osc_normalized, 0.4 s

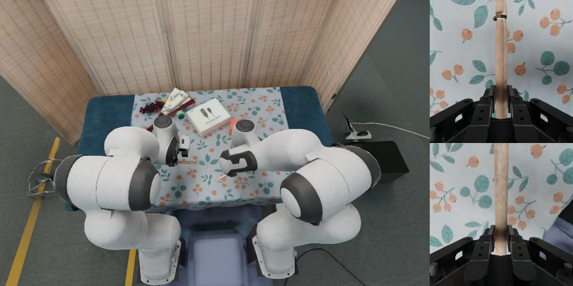R 318 -112 108, -5 1 -100, -86 -50 4, 16. L 365 185 105, 0 0 -100, -100 6 0, 16. Camera -166 21 1175, 50 -3 -86, -5 -100 0

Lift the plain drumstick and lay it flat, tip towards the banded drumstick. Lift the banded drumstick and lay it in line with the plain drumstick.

[0.000, 0.000, 0.000, 0.000, 0.000, 0.000, 1.00, -0.036, -0.020, 0.018, 0.001, 0.002, 0.021, 1.00]
